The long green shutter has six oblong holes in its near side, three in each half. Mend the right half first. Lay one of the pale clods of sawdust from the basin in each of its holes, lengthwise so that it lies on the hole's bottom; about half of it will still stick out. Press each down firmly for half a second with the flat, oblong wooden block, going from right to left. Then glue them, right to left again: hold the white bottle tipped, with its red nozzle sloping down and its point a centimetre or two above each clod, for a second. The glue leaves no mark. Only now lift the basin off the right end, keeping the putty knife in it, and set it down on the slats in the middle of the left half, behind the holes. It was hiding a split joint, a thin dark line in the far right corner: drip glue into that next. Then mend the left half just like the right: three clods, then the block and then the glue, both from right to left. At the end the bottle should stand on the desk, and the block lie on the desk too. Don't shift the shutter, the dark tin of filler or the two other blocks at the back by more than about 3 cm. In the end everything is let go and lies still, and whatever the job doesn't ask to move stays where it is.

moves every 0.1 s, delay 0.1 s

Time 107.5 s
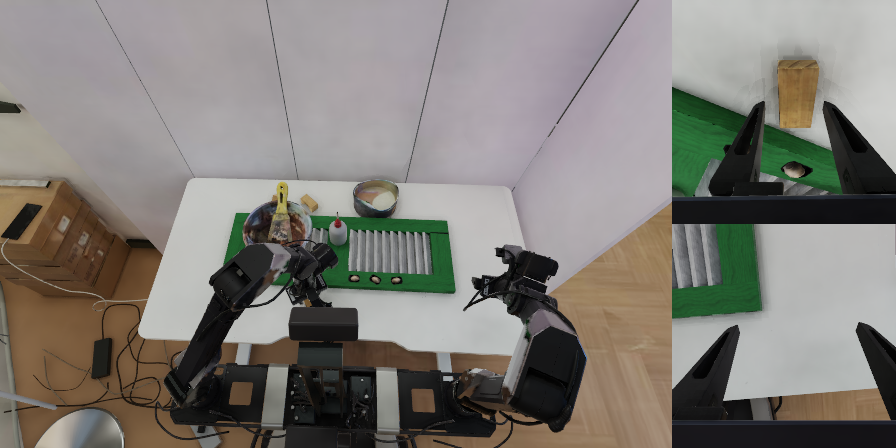C558 R597721343508582557599500486097 L475761347501600500411500454049

L499508499500500500460
L500503500500500500460
L500500500501500500465
L500500500501500500471
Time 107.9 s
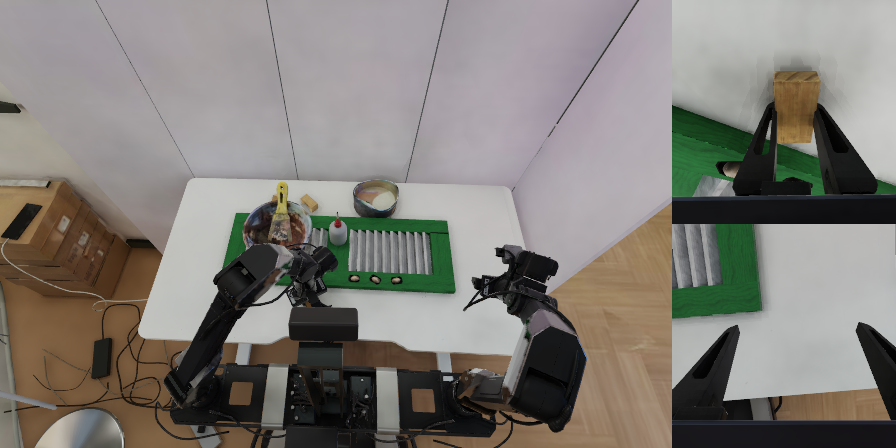C558 R597721343508582557599500486097 L475764346500600499411500454029

L500500501500500500471
L500500501500500499471
hold
hold
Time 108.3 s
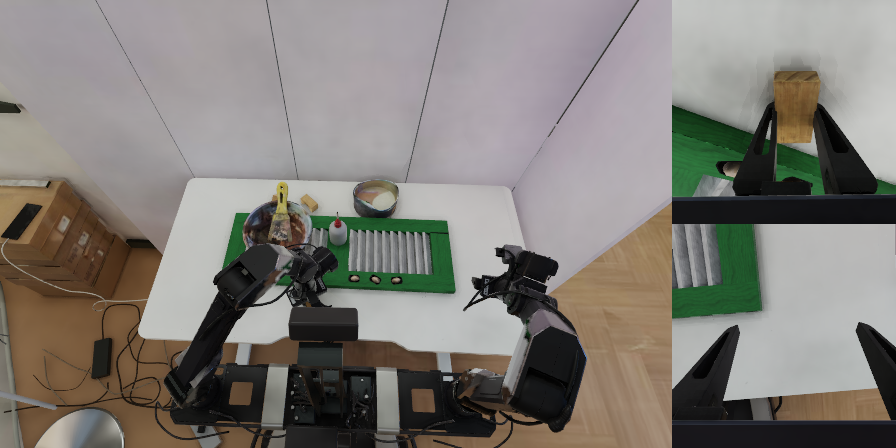C558 R597721343508582557599500486097 L475764346500600500411500454029

hold
hold
L501486501
L501472501
L505458514
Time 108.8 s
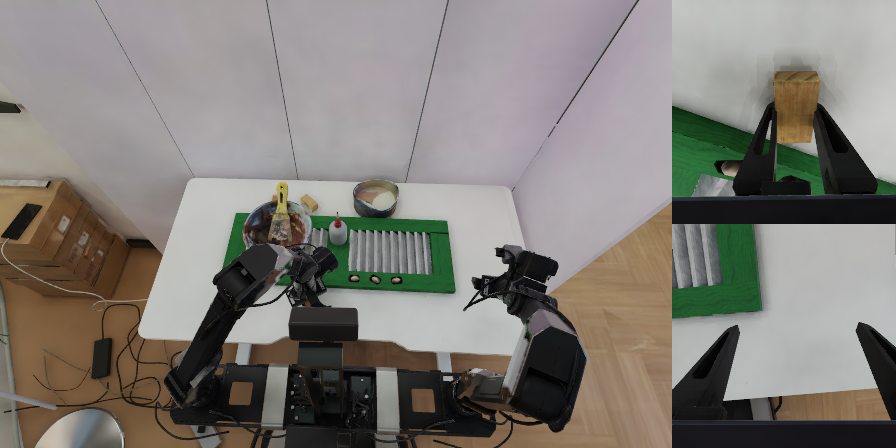C558 R597721343508582557599500486097 L474762346499600499411499454029

L509451526
L511468540
L513488547
L508513535
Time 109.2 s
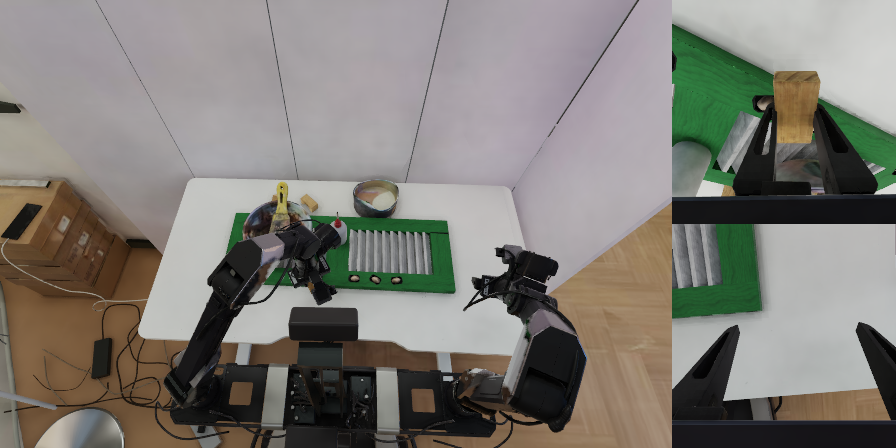C558 R597721343508582557599500486097 L478747356501600501411501455029

L504525521
L501523507
L500518503
L498517499
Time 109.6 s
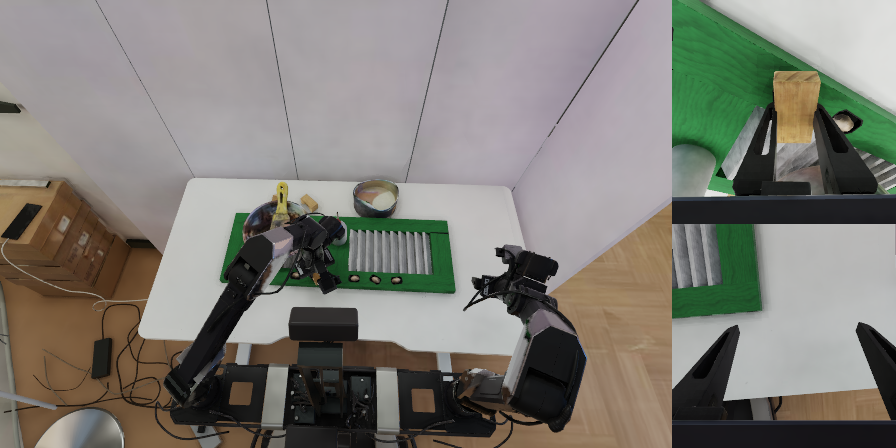C558 R597721343508582557599500486097 L480754364500600500411501454029

L495518496
L494519494
L493525493
L493524493497499503490
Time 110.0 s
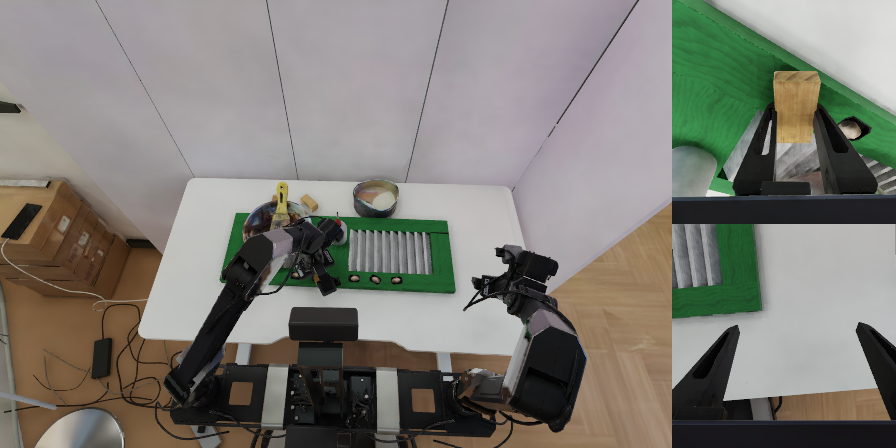C558 R597721343508582557599500486097 L481756364503600504411505454029

L493523493496499504490
L493523493495500504490
L493523493495500504490
L493523493495500504490
L493523493495499504490
L493523493496500504490
L493523493496500504490
L493523493495500504490
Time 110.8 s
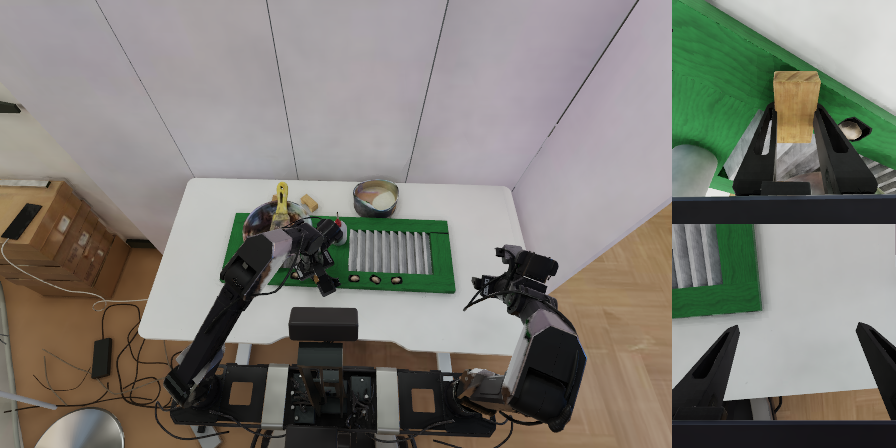C558 R597721343508582557599500486097 L481756364504600504411506454029

L493523493495500504490
L493523493495499504490
L493523493495499504490
L490501497495500504490
L487480501495500504490
L471482502497499503490
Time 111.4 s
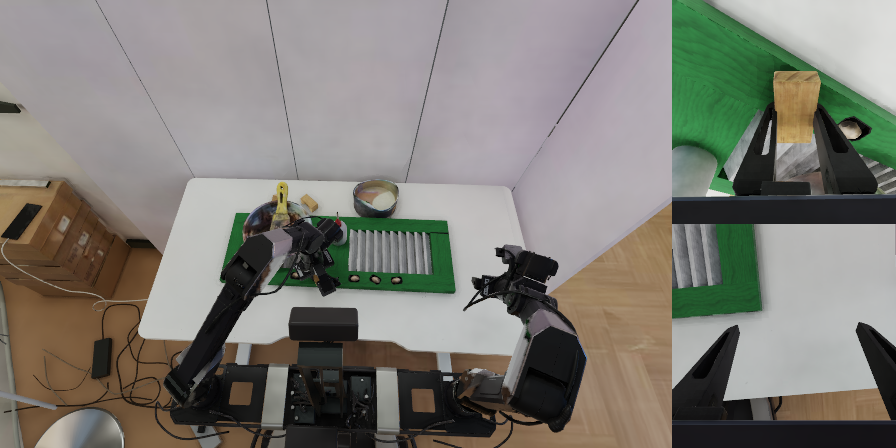C558 R597721343508582557599500486097 L479756364502600501411502454029

L462489506
L462496503
L468501501
L483507500
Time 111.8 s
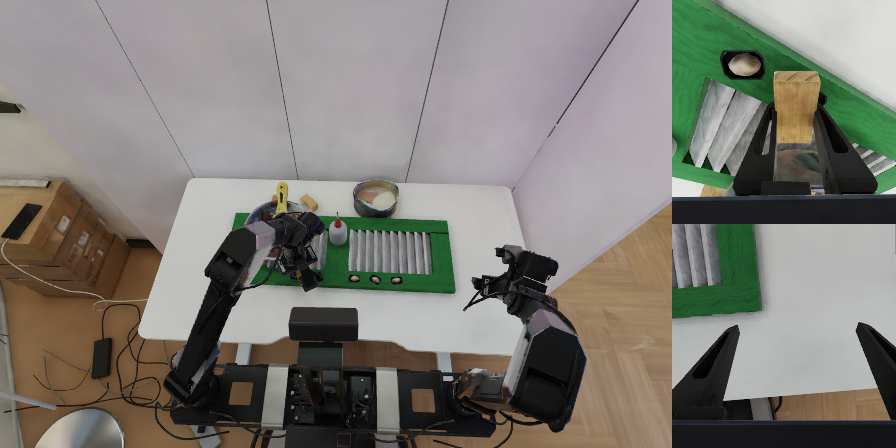C558 R597721343508582557599500486097 L467753365501600500411501454029

L493512499
L497516497
L495519495
L495518493
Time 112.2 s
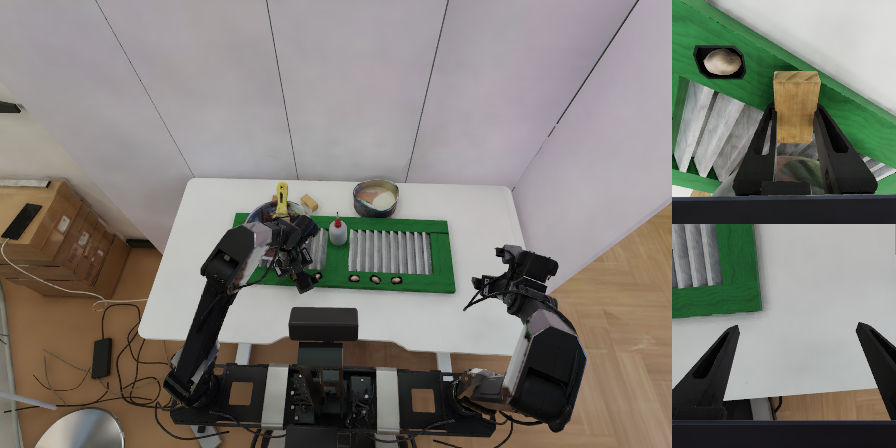C558 R597721343508582557599500486097 L464756365502600502412503454029

L494524491497500502490
L494523492496500503490
L494522492496500503490
L494522492496500503490
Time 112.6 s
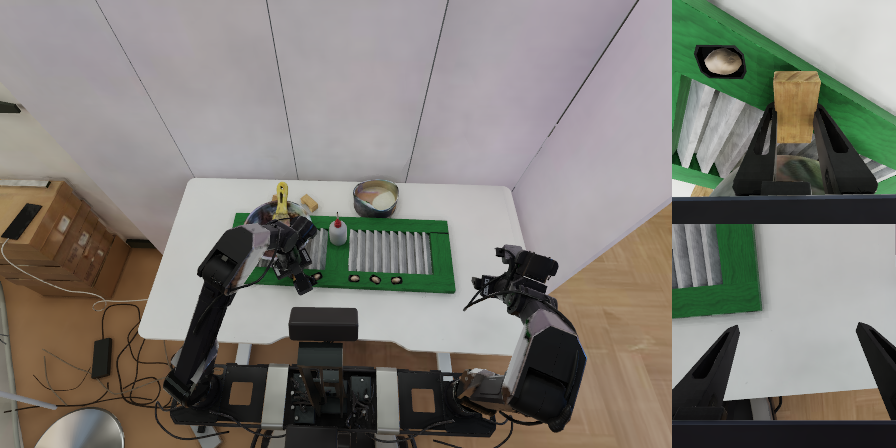C558 R597721343508582557599500486097 L464756365504600504412505454029

L494522492495500503490
L494522492495500503490
L494522492495500504490
L494522492495500504490
L494522492495500503490
L493522492495500503490
L494522492495500504490
L494522492495500504490
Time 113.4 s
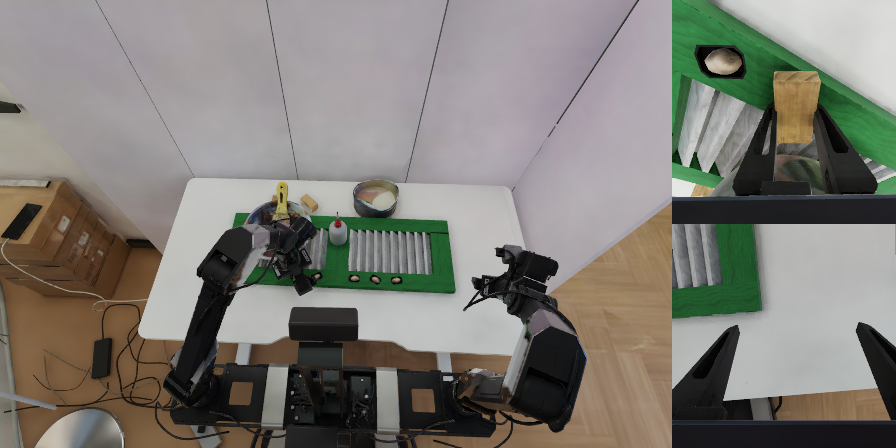C558 R597721343508582557599500486097 L464756365504600505412506454029

L494522492495500504490
L491499493495500504490
L488476494495500504490
L469473487496500503490
L456475486
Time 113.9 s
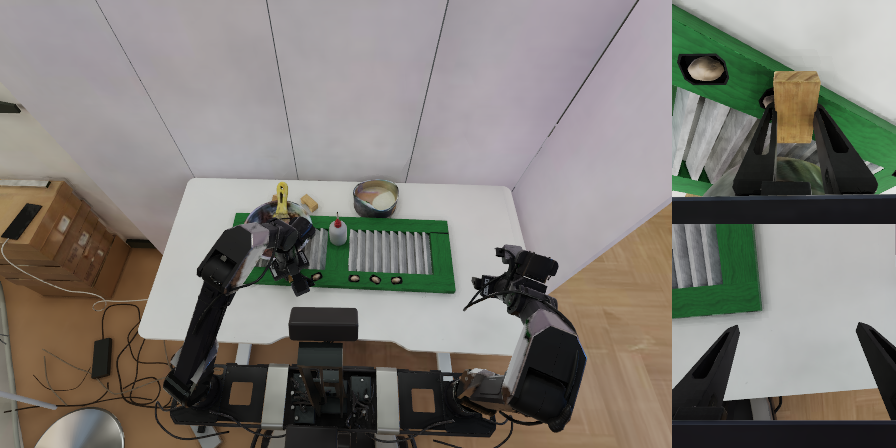C558 R597721343508582557599500486097 L461754363500600499411500455029

L441483486
L437490489
L436496502
L436500511500497500490
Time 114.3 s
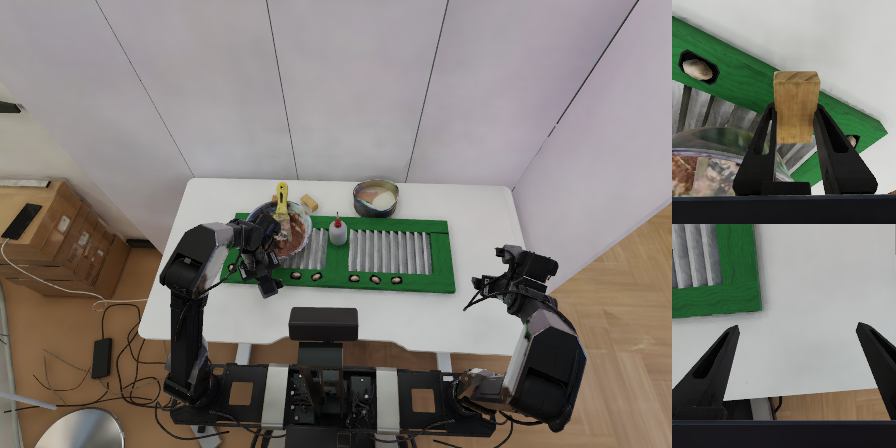C558 R597721343508582557599500486097 L440748359500600500410500456029

L443506522500497500490
L449510526499497500490
L462513525
L470514521
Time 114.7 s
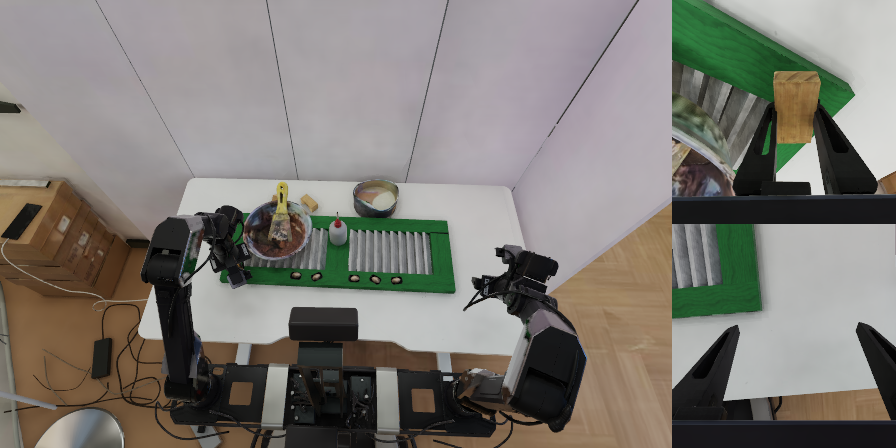C558 R597721343508582557599500486097 L419750368501600501411501455029

L485514511
L494515503
L499514498
L499515494
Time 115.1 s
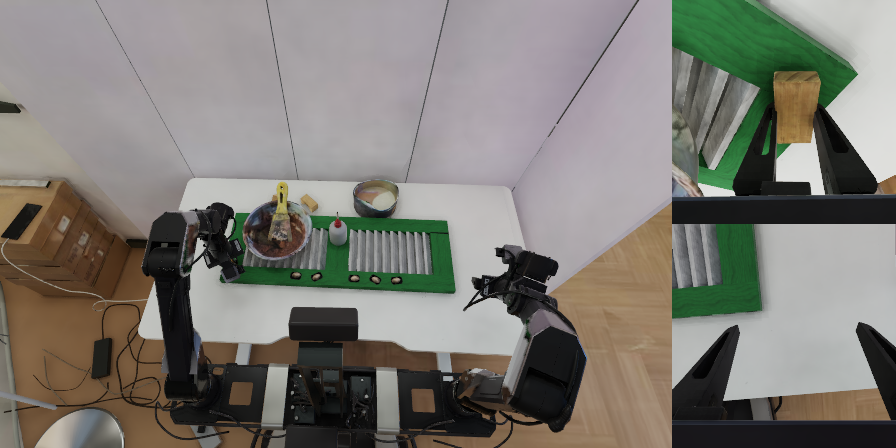C558 R597721343508582557599500486097 L414755373501600501411501454029

L499514493
L499518491
L499517492
L499517492496500500490
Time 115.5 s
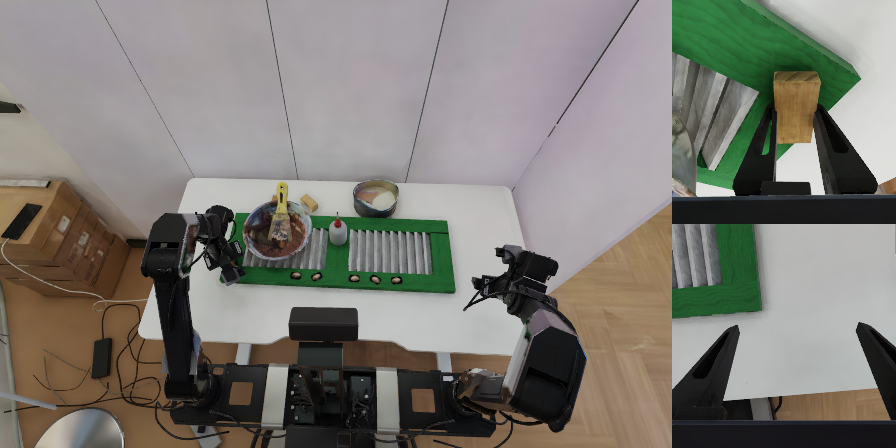C558 R597721343508582557599500486097 L413756373501600504411503454029

L499517492496500500490
L499517492496500500490
L499516492495500500490
L499516492495500500490
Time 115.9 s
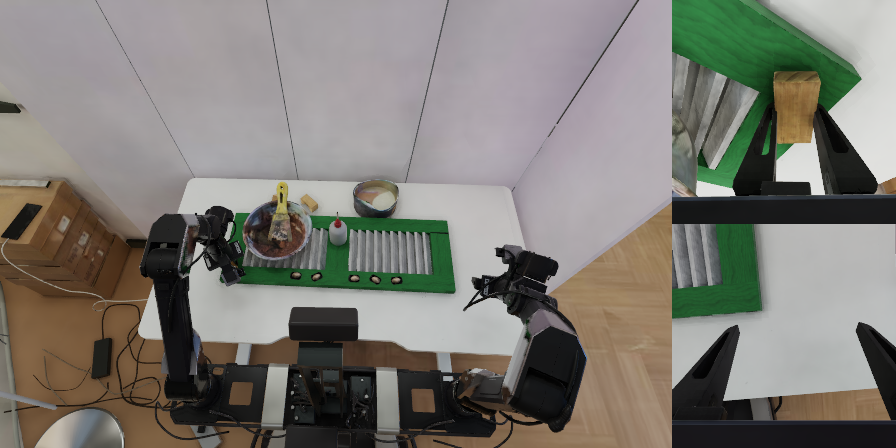C558 R597721343508582557599500486097 L414756373501600505411503454029

L499517492495500501490
L499517492495500501490
L499516492495499500490
L499516492495499500490
L499517492495500500490
L499517492495500500490
L499495491495500500490
L499474491495500500490
L497478473496499501490
L496489462
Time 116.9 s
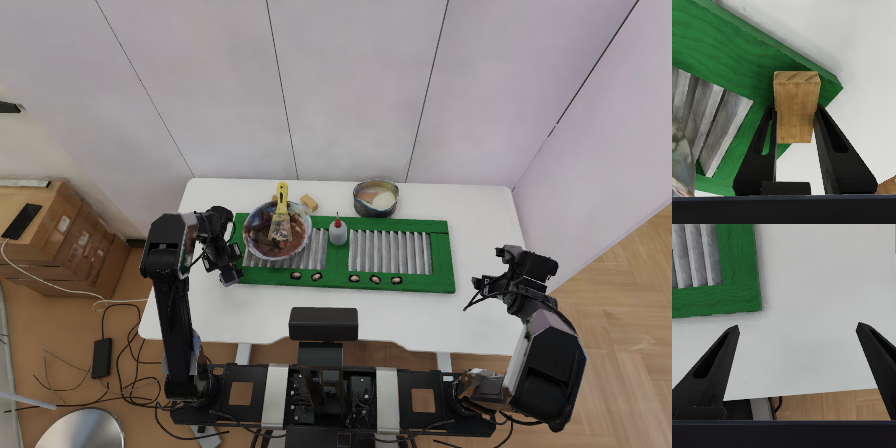C558 R597721343508582557599500486097 L413753369501600500411500454029

L496503448
L495508446
L496518464
L497528481
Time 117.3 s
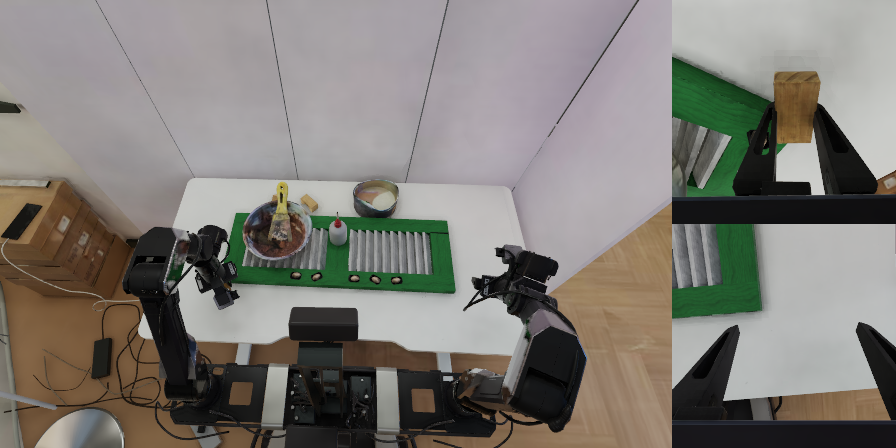C558 R597721343508582557599500486097 L412754352500600500411501454029

L498528492
L498523493
L499511497
L499504498
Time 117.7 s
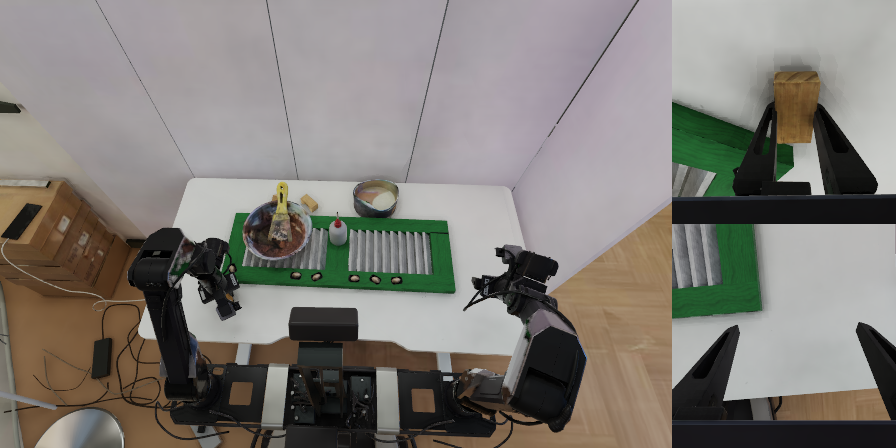C558 R597721343508582557599500486097 L412763349500600501412501453029

hold
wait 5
L499500499500500500517
L499500499500500500517
L499500499500500500514
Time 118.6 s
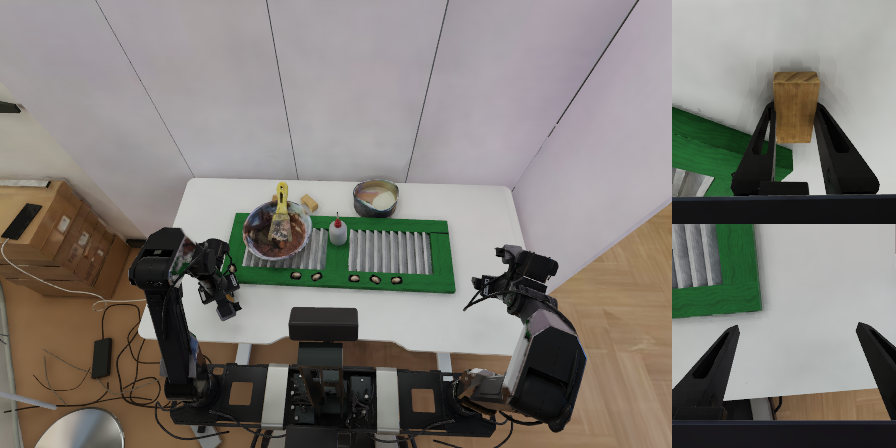C558 R597721343508582557599500486097 L412764349500600500412500453037

hold
L501483501
L502468501
L516455512505490491540
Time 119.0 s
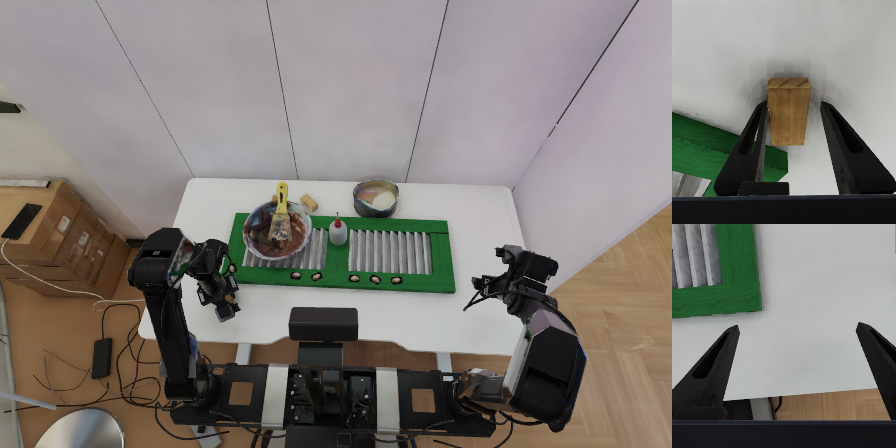C558 R597721343508582557599500486097 L411763347500600498412499453045

L531451519507480483540
L542461524509473477527
L549474526510469473508
L552482525510469472500
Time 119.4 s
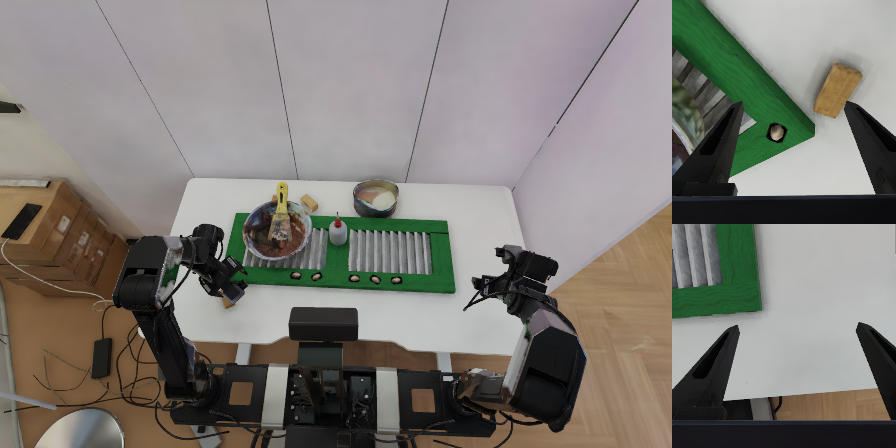C558 R597721343508582557599500486097 L424745355525596511436525427085

L552485522509469473500
L553485521510469473500
L553486520510470473500
L554489517510471473500
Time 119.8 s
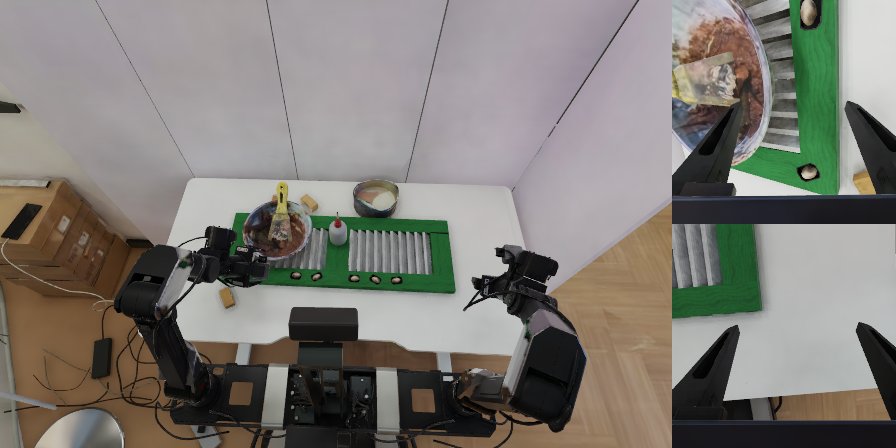C558 R597721343508582557599500486097 L441740365546581537487548413085

L554492517510471473500
L555497515508471472500
L556499515508471473500
L557501516508472473500
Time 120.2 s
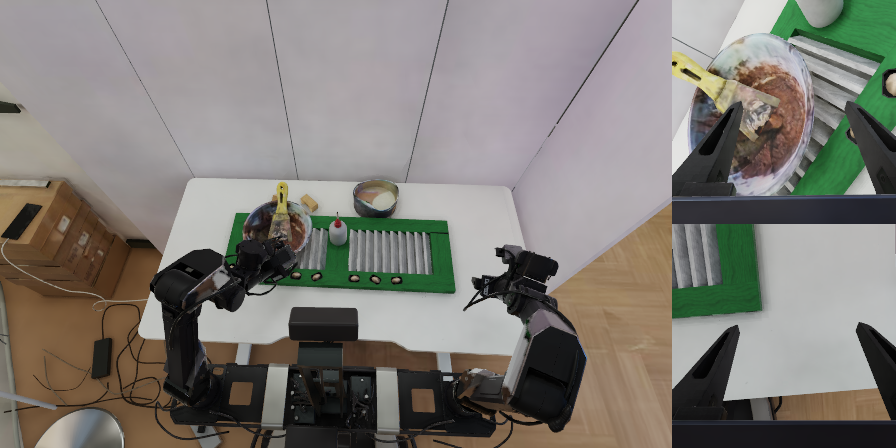C558 R597721343508582557599500486097 L463734376544549575557549434085

L559501516508472473500
L558500517509472473500
L558499517509473474500
L550501515507477478500
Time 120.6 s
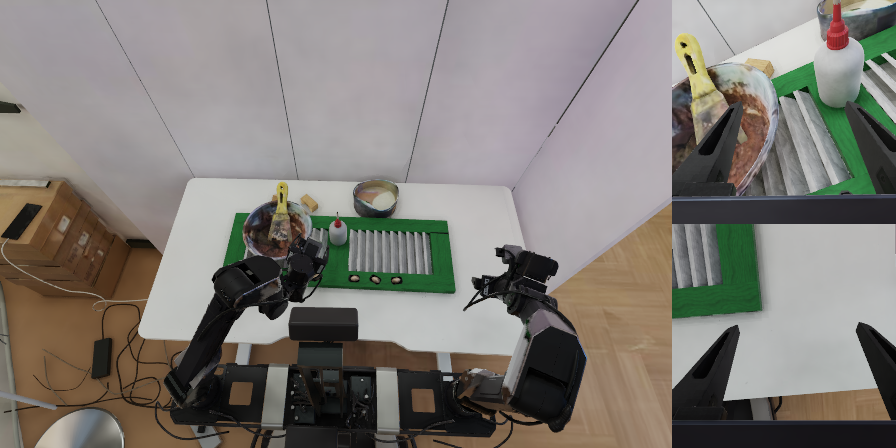C558 R597721343508582557599500486097 L479734383522529593591528470085

L544501512506482481500
L531500509505487487500
L523501505503492491500
L513500502501497495500
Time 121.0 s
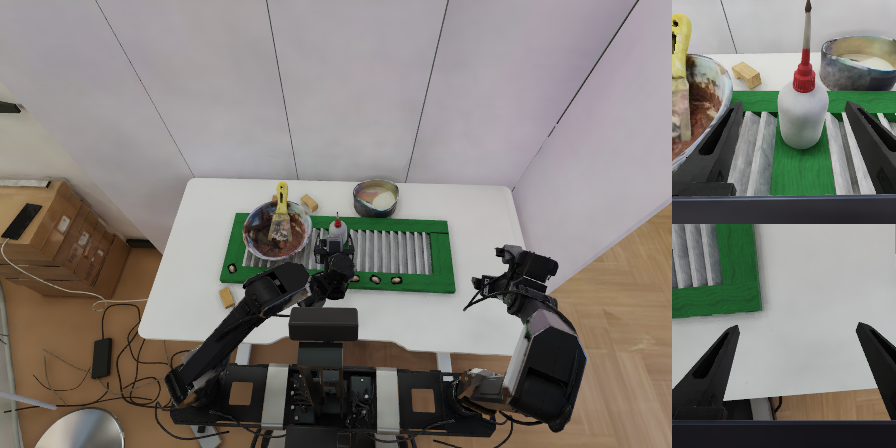C558 R597721343508582557599500486097 L495735389497518598600502502085

L508499500
L504498499
L503499499
L503499498
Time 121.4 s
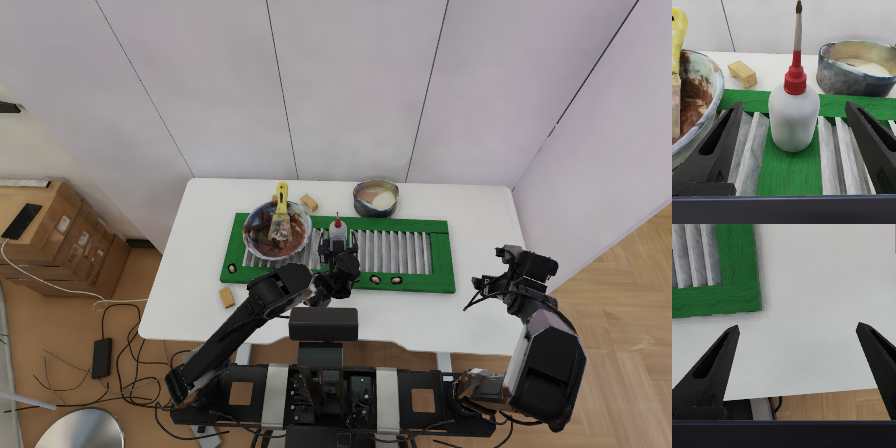C558 R597721343508582557599500486097 L496735389496517598600500504085

L503499498
L503499499
L502499499
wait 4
L499511511
L498522522
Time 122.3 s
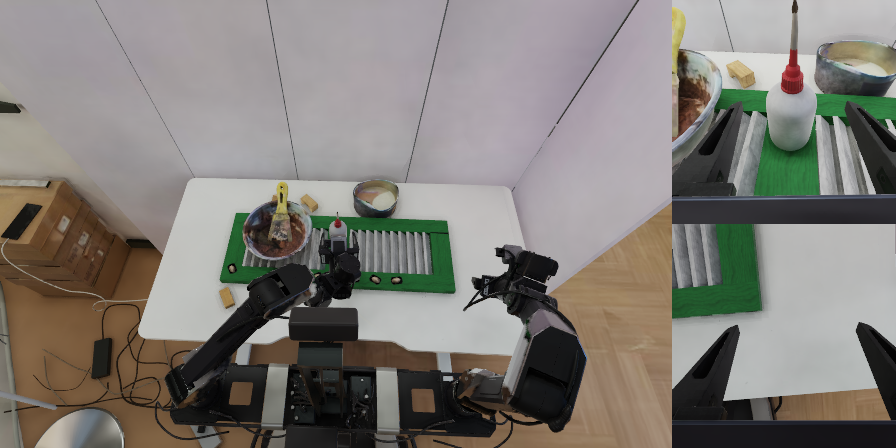C558 R597721343508582557599500486097 L497735389497517598600499503085

L495532530
L493534532
L495526525
L496518518
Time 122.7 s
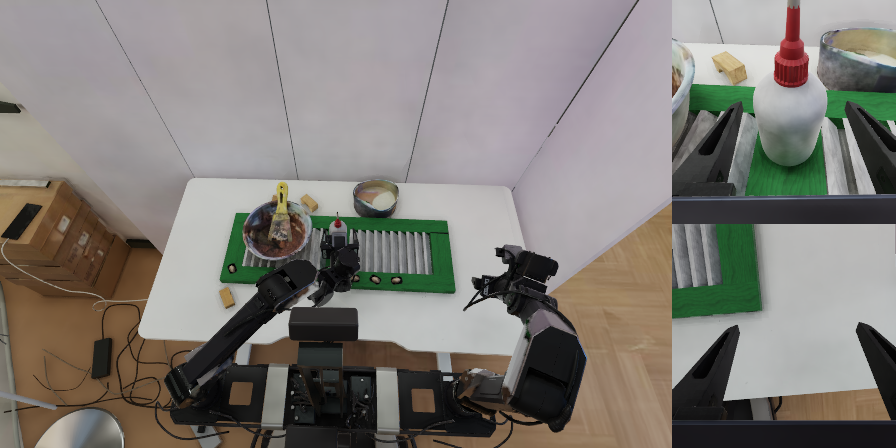C558 R597721343508582557599500486097 L497746398497518598600499503085

L497508510501499500460
L497502505501499500460
L498499503500499500460
L498500502500500500460
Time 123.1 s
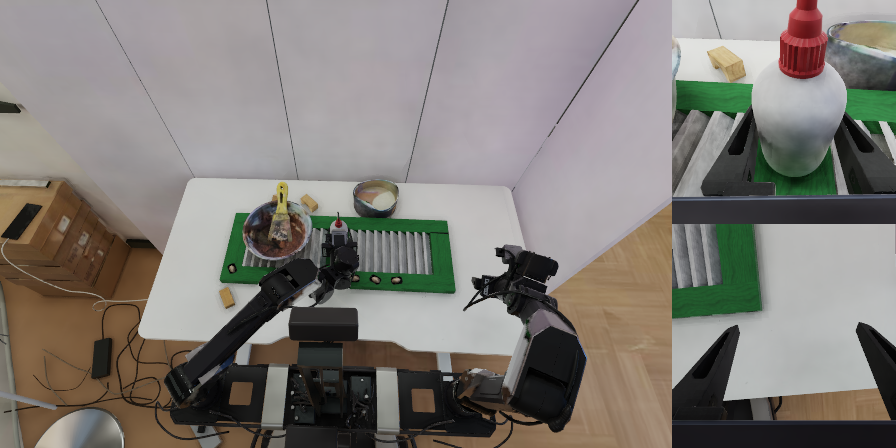C558 R597721343508582557599500486097 L497749401497517598600499504055

L498499502500500500460
L498500502500500500460
L498499502
L498500502
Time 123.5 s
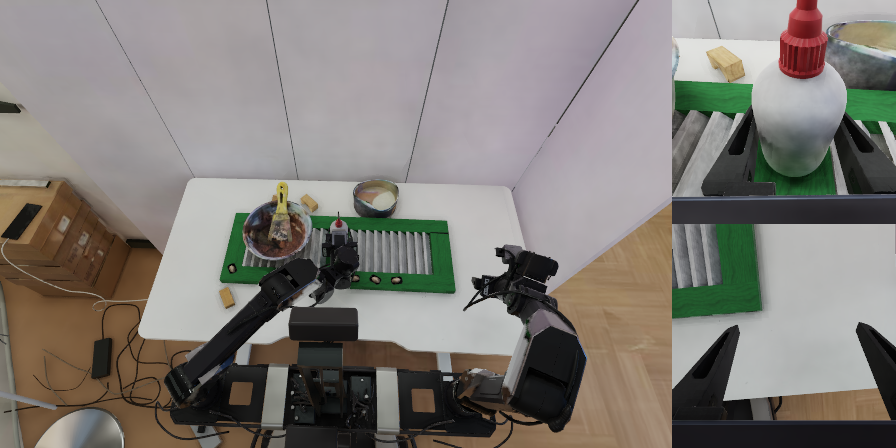C558 R597721343508582557599500486097 L497749402497518598600499503055

hold
hold
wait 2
L499486499500500501490
L498472498499500502490
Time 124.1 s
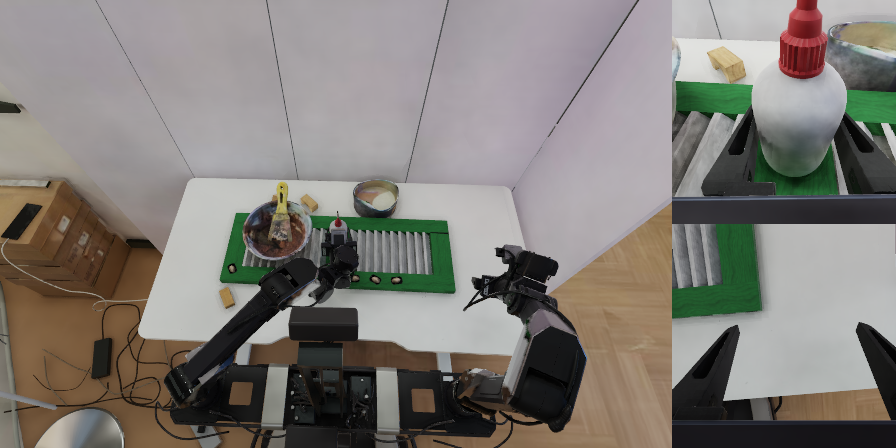C558 R597721343508582557599500486097 L497749402497518598600499504055

L490459490495501515490
L482453481491502526490
L476458475488502532490
L475465472486503535490
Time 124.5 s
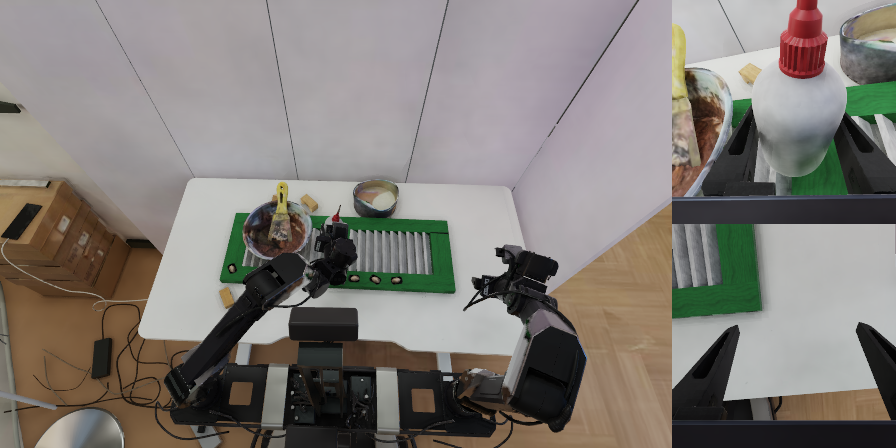C558 R597721343508582557599500486097 L490737397492527596596529500055

L475474470485503536490
L476477469486504536490
L476482469486504537490
L476485469486503537490
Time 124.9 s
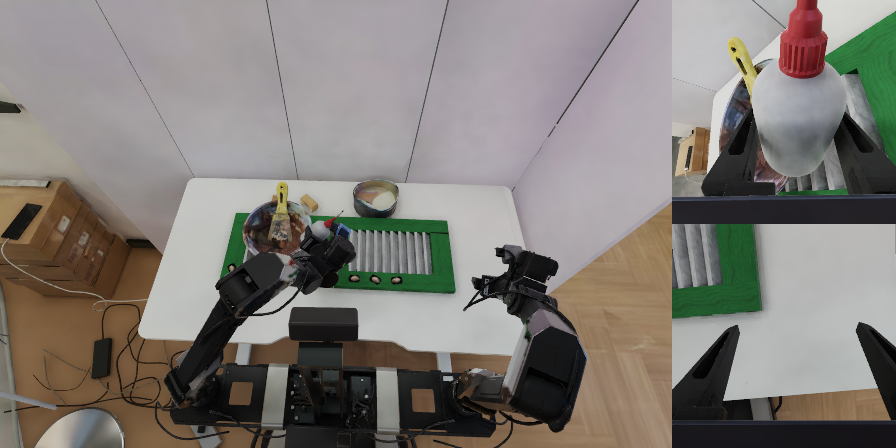C558 R597721343508582557599500486097 L478729386477539589566573485055

L476491470485503537490
L477493471485504536490
L477498471486504537490
L477501471486504538490
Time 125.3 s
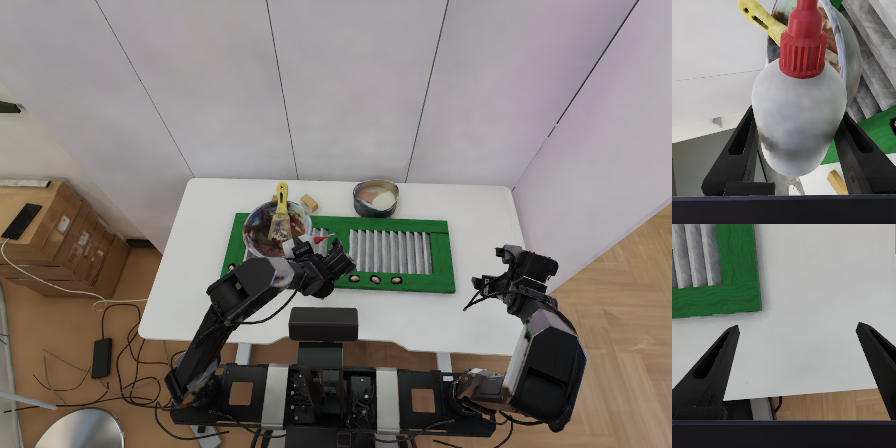C558 R597721343508582557599500486097 L466727375458540582518592465055

L478507473486504536490
L479512474486504535490
L483515479489503528490
L488518484491502521490
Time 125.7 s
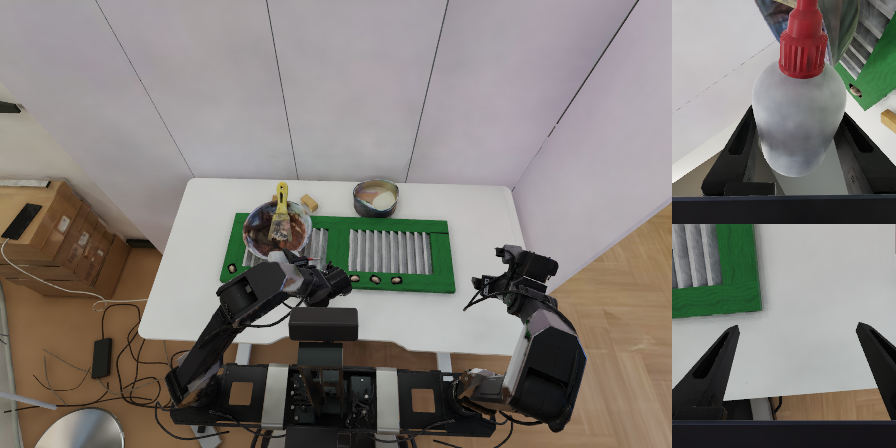C558 R597721343508582557599500486097 L457730365444531577474582449055

L495517491496502511490
L500515496499502505490
L502508498
L502502499
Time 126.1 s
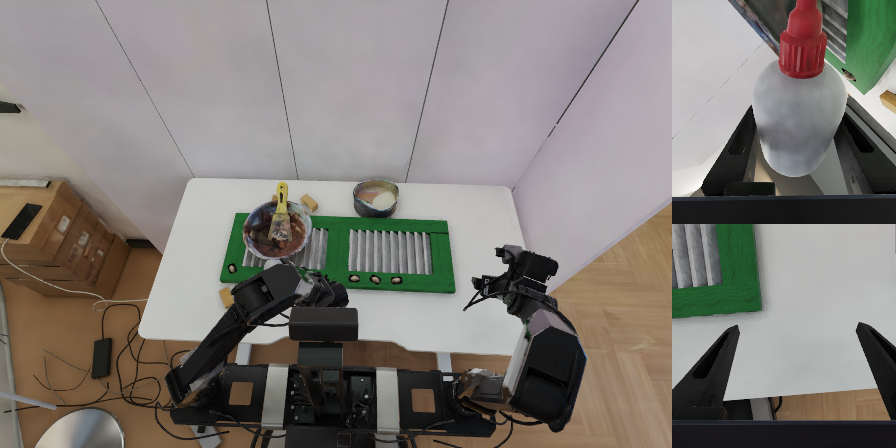C558 R597721343508582557599500486097 L454737362441527576462574444055

L502499499
L503498499
L503498499
L503498499
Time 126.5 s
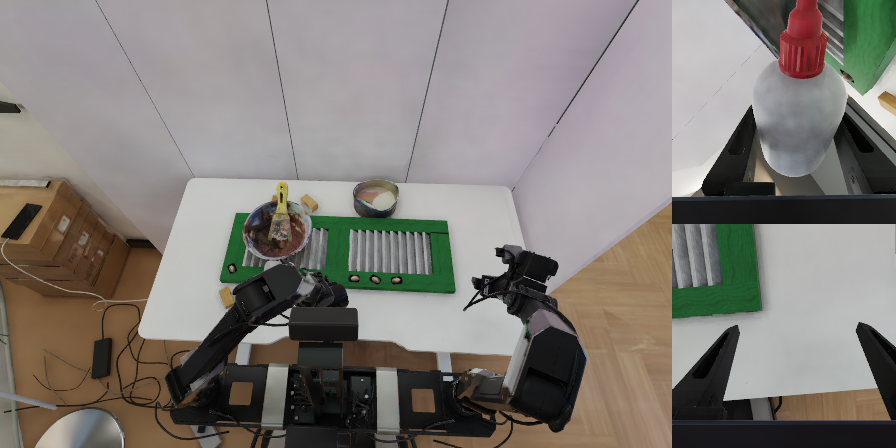C558 R597721343508582557599500486097 L454737362441527576462573444055

hold
hold
hold
hold
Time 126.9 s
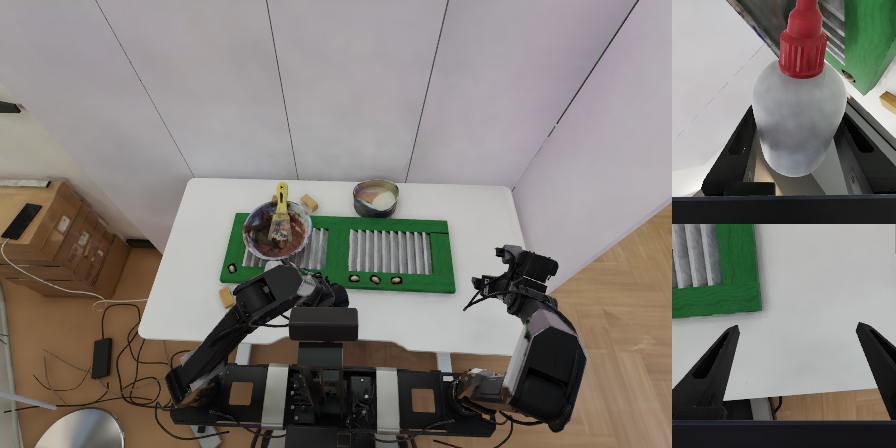C558 R597721343508582557599500486097 L454737362441526577461573445055

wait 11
L487501497496492498490
L474501493491485496490
L467501494488482497490
L466501494489481497490
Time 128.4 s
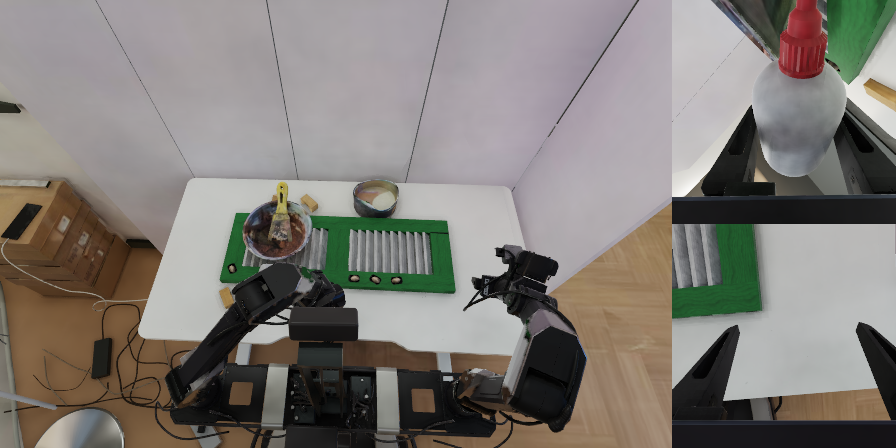C558 R597721343508582557599500486097 L450737359436532569468571437055

L474499496492485497490
L481499498495490498490
L490499500498495498490
L496500500
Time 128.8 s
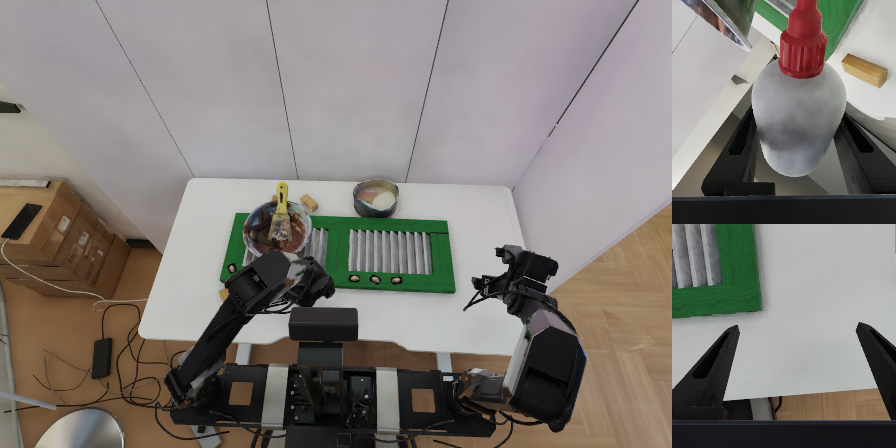C558 R597721343508582557599500486097 L439738358425542550484563424055

hold
hold
hold
hold
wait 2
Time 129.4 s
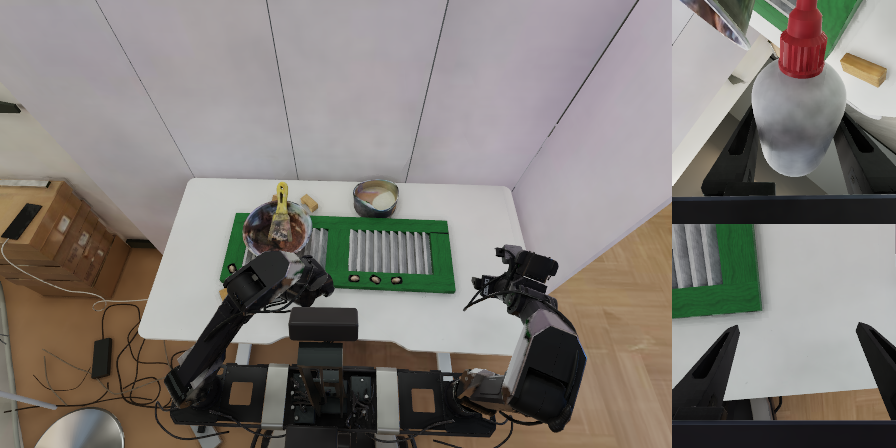C558 R597721343508582557599500486097 L439738357424543549485563424055

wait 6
L488495490497492499490
L476491479494485498490
L457488473490475496490
L445488470488468493490
L435493482487463491490
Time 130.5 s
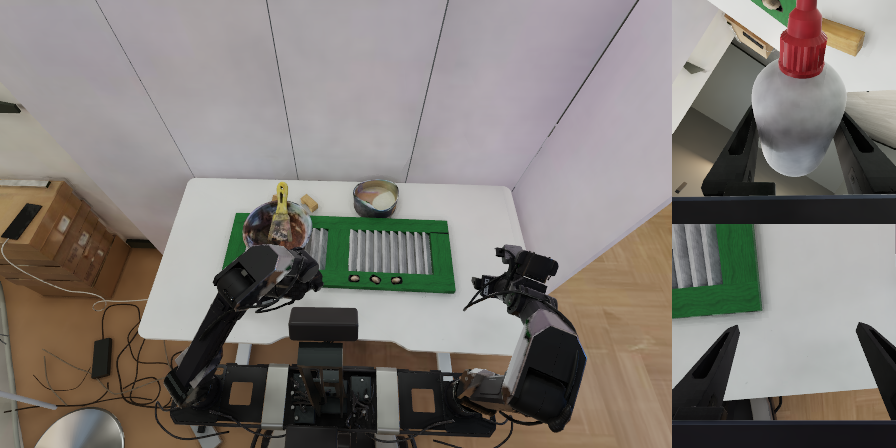C558 R597721343508582557599500486097 L428735349418552523510554416055

L434500493488462490490
L443507504492467491490
L455510511494474493490
L471510511495483495490
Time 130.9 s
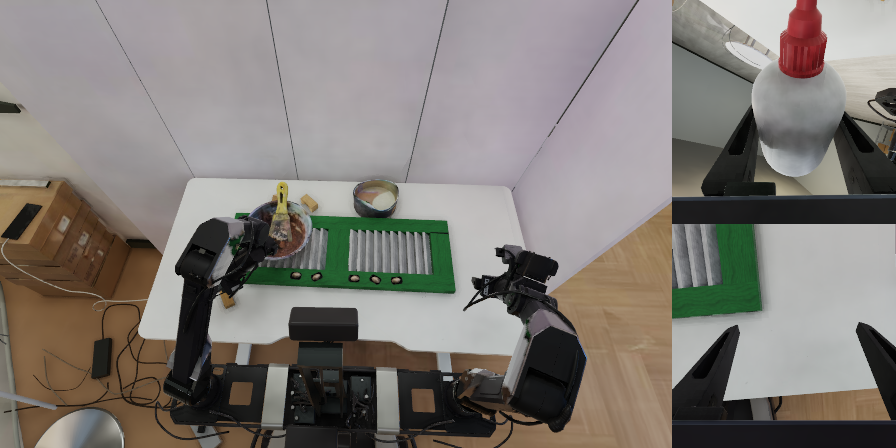C558 R597721343508582557599500486097 L404736347425563477555538425055

L481509509497488497490
L491505504498494499490
L497502502
hold
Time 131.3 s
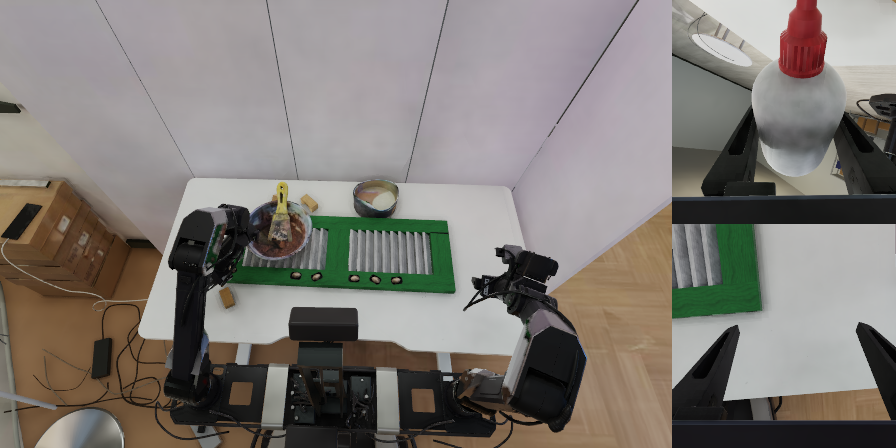C558 R597721343508582557599500486097 L398738351432565465566533433055

hold
hold
hold
hold
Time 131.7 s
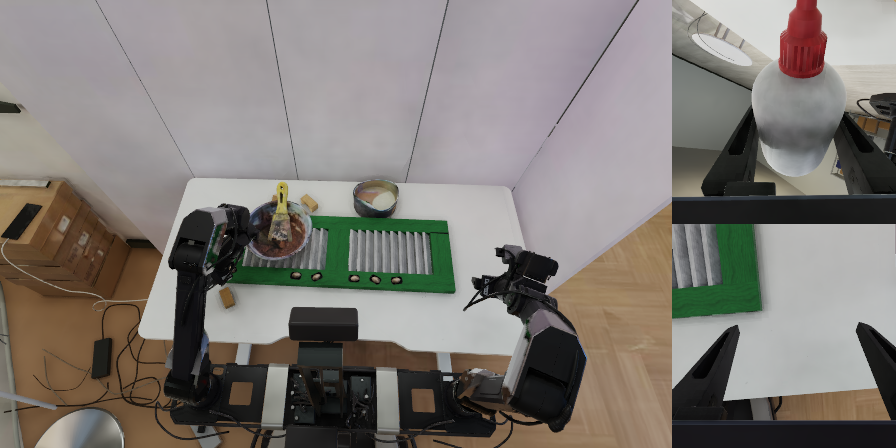C558 R597721343508582557599500486097 L398738351432565465566533433055

hold
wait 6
L500491503503501496490
L500482507505502493490
L498489522515503483490
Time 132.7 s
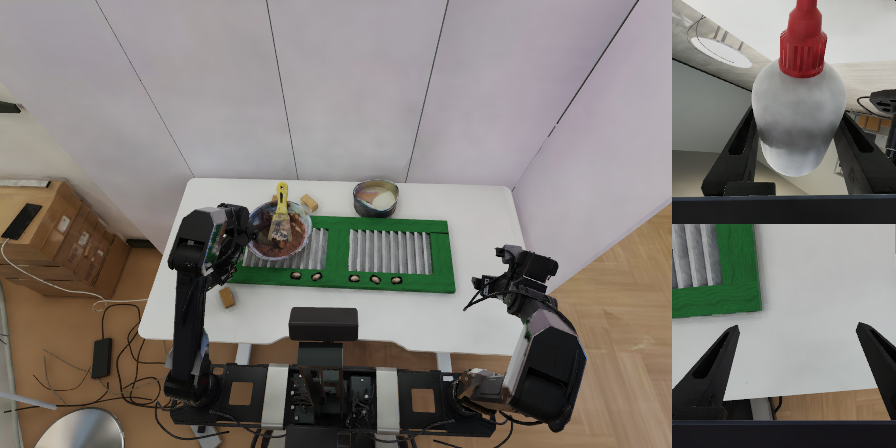C558 R597721343508582557599500486097 L398737351434567466566530431055

L498501533522505475490
L495507539527504470490
L494507538527505468490
L492506540528505468490
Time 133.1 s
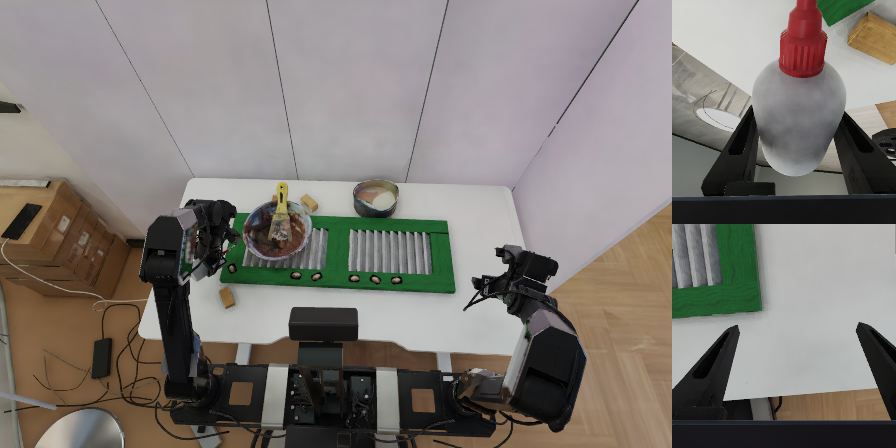C558 R597721343508582557599500486097 L399739364464593492570521432055

L492506540527505468490
L492507540526504468490
L491508540526504468490
L491510539526505468490
